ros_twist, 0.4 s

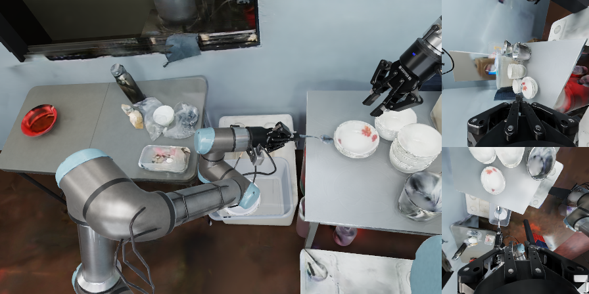R 492 -232 468, -17 51 -85, -95 -31 0, 32. L 557 -64 248, 28 -89 -36, -11 34 -93, 3. Camera -7 -6 1072, 53 18 -83, 9 -98 -16

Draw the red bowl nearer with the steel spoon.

right_twist: {linear: {x: 0.001, y: -0.001, z: 0.000}, angular: {x: 0.00, y: 0.00, z: 0.00}}
right_gripper: {position: 0.032}
left_twist: {linear: {x: 0.000, y: 0.000, z: 0.000}, angular: {x: 0.00, y: 0.00, z: 0.00}}
left_gripper: {position: 0.000}
